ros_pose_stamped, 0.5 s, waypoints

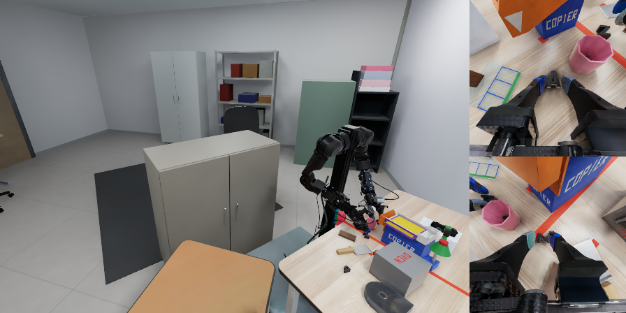R 219 -21 46, 52 49 -70, 68 -73 -1, 23. L 197 142 16, 65 -50 -57, -61 -79 0, 29. Camera 590 -1112 843, -76 52 -39, 56 83 0
right_pose: {position: {x: 0.2190, y: -0.0210, z: 0.0456}, orientation: {x: -0.860, y: -0.335, z: -0.357, w: 0.143}}
right_gripper: {position: 0.0229}
left_pose: {position: {x: 0.1967, y: 0.1422, z: 0.0156}, orientation: {x: 0.838, y: -0.287, z: 0.440, w: 0.148}}
left_gripper: {position: 0.0287}

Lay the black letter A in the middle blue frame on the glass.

right_pose: {position: {x: 0.2190, y: -0.0210, z: 0.0457}, orientation: {x: -0.860, y: -0.335, z: -0.357, w: 0.143}}
right_gripper: {position: 0.0242}
left_pose: {position: {x: 0.1966, y: 0.1424, z: 0.0154}, orientation: {x: 0.838, y: -0.287, z: 0.440, w: 0.148}}
left_gripper: {position: 0.0109}
